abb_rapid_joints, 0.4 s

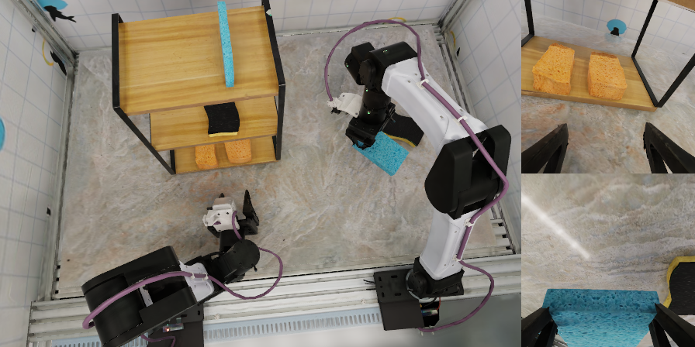R joints 15 121 104 -84 3 -35, 353 -224 107, -16 -10 -98, 75 -65 -6, 67. L joints -68 98 10 61 -58 -39, 239 110 80, 97 -10 -23, -4 -96 27, 60. Camera 28 58 873, 32 -2 -95, -9 -100 -1
T_ROB_R: MoveAbsJ [14.9,120.9,104.2,-83.8,2.6,-35.0], vmax, fine, tool0;
T_ROB_R: g_MoveTo 66.9;
T_ROB_L: MoveAbsJ [-68.3,97.8,10.5,60.7,-58.1,-39.0], vmax, fine, tool0;
T_ROB_L: g_MoveTo 60.5;

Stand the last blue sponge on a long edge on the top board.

T_ROB_R: MoveAbsJ [17.7,113.9,99.0,-83.2,-11.5,-19.2], vmax, fine, tool0;
T_ROB_R: g_MoveTo 56.2;
T_ROB_L: MoveAbsJ [-77.0,95.5,12.6,57.1,-64.0,-47.4], vmax, fine, tool0;
T_ROB_L: g_MoveTo 59.6;
